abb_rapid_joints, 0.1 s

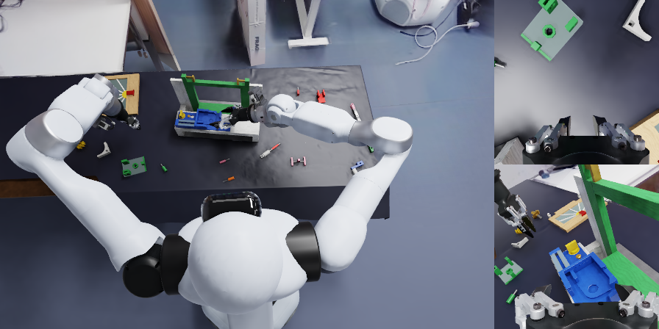R joints 22 49 -74 92 98 -20 -14, 545 60 143, 28 79 -55, 78 -52 -34, 89. L joints 117 59 -35 -72 76 -28 -37, 562 393 98, 11 -7 -99, 58 81 1, 32. Camera -28 -21 1167, 34 -2 -94, -9 -100 -1
T_ROB_R: MoveAbsJ [22.1,49.0,-73.9,92.5,98.5,-19.6,-13.7], vmax, fine, tool0;
T_ROB_R: g_MoveTo 89.2;
T_ROB_L: MoveAbsJ [117.2,58.8,-34.5,-72.1,76.4,-28.4,-37.2], vmax, fine, tool0;
T_ROB_L: g_MoveTo 31.9;

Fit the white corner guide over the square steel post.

T_ROB_R: g_MoveTo 89.8;
T_ROB_L: MoveAbsJ [116.2,55.3,-33.7,-73.7,70.3,-31.6,-30.4], vmax, fine, tool0;
T_ROB_L: g_MoveTo 26.6;
